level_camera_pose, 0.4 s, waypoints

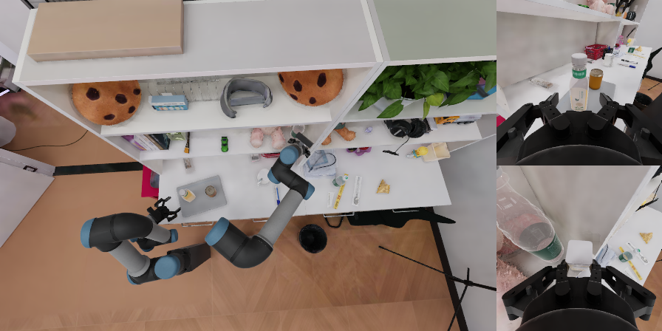R 297 1166 447, 42 78 46, 74 0 -68, 41. L -448 1394 161, 64 40 66, 72 0 -70, 85. Camera 1553, 0 96 28, 100 0 0
R574791362542578546574500432041 L388848290564540566572500430085

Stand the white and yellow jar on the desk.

R573789358541578546574500433001 L388849290564541566572500430085
